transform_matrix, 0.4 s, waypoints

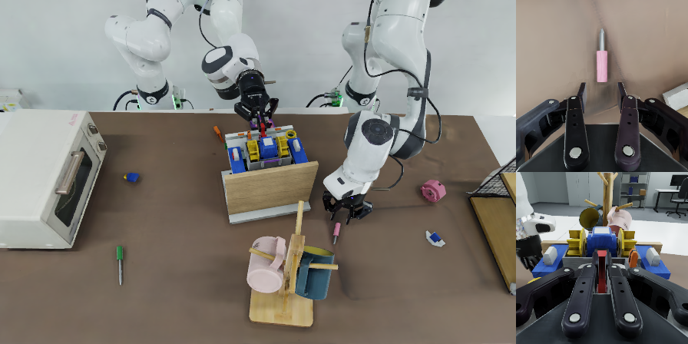R 416 0 238, 97 19 -13, 19 -98 1, 10. L 589 235 31, 10 -3 -99, -31 -95 0, 41. Camera 1031 -35 884, -58 3 -81, 1 100 2
right matrix: 0.128 0.193 0.973 0.416 0.034 -0.981 0.190 0.000 0.991 0.009 -0.132 0.238; gripper: 0.010
left matrix: 0.943 -0.315 0.104 0.589 -0.313 -0.949 -0.033 0.235 0.109 -0.001 -0.994 0.031; gripper: 0.041

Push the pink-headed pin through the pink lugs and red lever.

right matrix: 0.129 0.195 0.972 0.416 0.041 -0.981 0.192 0.000 0.991 0.015 -0.135 0.237; gripper: 0.000
left matrix: 0.943 -0.316 0.105 0.599 -0.314 -0.949 -0.037 0.232 0.111 0.002 -0.994 0.022; gripper: 0.040
